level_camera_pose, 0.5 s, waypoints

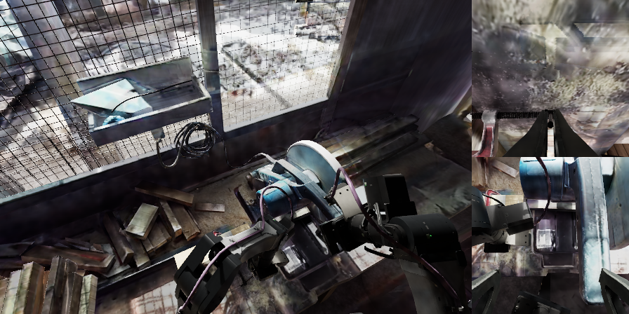R 230 562 310, -24 82 51, 91 0 42, 89. L 42 856 304, -17 98 -10, 42 -2 -91, 5. Camera 908, -2 71 70, 100 3 0
R557641327476582551591500542089 L511714326483598490542498409005

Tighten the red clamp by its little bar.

R557640327476582551591500542090 L511714326483598490542499409004
